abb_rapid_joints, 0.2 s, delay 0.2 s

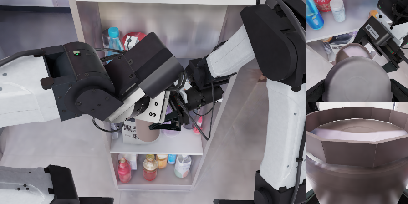R joints 19 116 55 -33 -79 -93, 230 36 -224, -34 92 -19, 94 34 -1, 67. L joints -64 54 49 -52 -31 -40, 183 48 -101, 68 -19 -71, -25 -97 1, 67. Camera -156 36 283, 65 -1 -76, 1 -100 2
T_ROB_R: MoveAbsJ [19.4,115.8,55.4,-32.7,-78.8,-92.8], vmax, fine, tool0;
T_ROB_R: g_MoveTo 67.1;
T_ROB_L: MoveAbsJ [-63.6,54.3,49.3,-51.7,-31.5,-39.8], vmax, fine, tool0;
T_ROB_L: g_MoveTo 67.5;

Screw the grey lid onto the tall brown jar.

T_ROB_R: g_MoveTo 51.6;
T_ROB_L: MoveAbsJ [-54.5,51.6,43.2,-44.2,-21.2,-24.2], vmax, fine, tool0;
T_ROB_L: g_MoveTo 49.7;
